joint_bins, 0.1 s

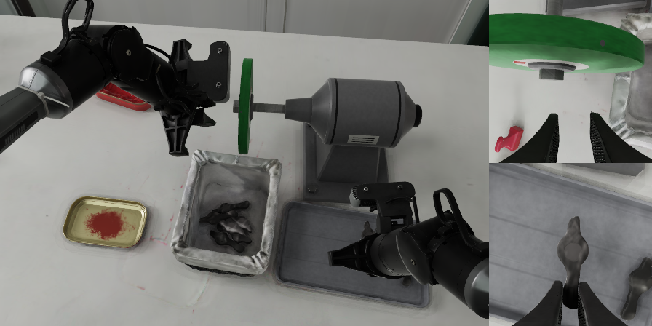R joints 22 86 -38 -7 29 16, 270 -206 59, 30 5 -95, 18 -98 0, 11. L joints -24 109 -90 -20 49 74, 428 65 171, 34 -39 -86, -94 -9 -33, 23. Camera 1 -38 724, 53 6 -85, 10 -99 0

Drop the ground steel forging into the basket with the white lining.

129 130 119 132 131 115 0 130 130 124 125 128 133 60
